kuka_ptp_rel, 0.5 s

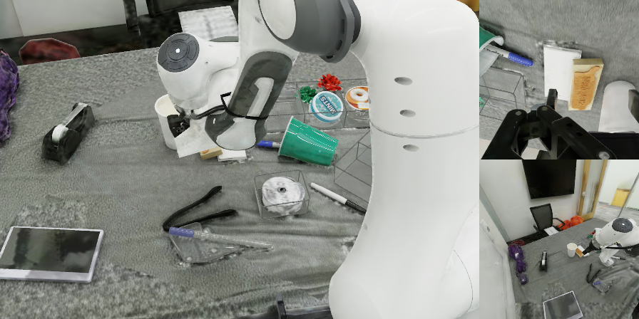R joints 17 21 -2 -128 -62 161 73, 581 147 128, 41 -20 -89, 6 98 -19, 72. Camera -289 294 924, 69 -17 -71, -24 -97 0

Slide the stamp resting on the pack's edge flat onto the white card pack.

PTP_REL {A1 2.04, A2 2.63, A3 -1.53, A4 1.82, A5 -4.37, A6 0.58, A7 5.40}
GRIP(71.6)
